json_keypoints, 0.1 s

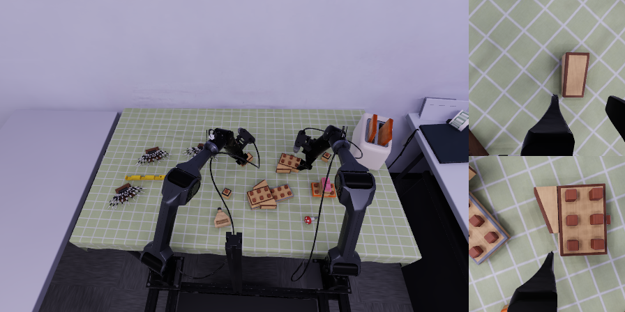R 451 -240 66, 14 32 -94, 93 -36 2, 85. L 462 35 61, 21 -27 -94, -78 -63 0, 54. Camera -195 18 1016, 57 4 -82, 3 -100 -2
{"right": {"points": [433.9, -278.3, 178.8, 401.6, -220.9, 65.4, 499.9, -258.8, 67.2]}, "left": {"points": [435.9, 67.2, 173.3, 432.7, 11.5, 60.7, 490.4, 58.6, 60.4]}}

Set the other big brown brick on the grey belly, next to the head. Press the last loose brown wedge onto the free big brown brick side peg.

{"right": {"points": [434.8, -282.8, 174.0, 399.7, -226.3, 60.9, 499.5, -261.8, 61.8]}, "left": {"points": [436.2, 67.2, 173.5, 433.1, 11.7, 60.9, 490.5, 58.3, 60.6]}}
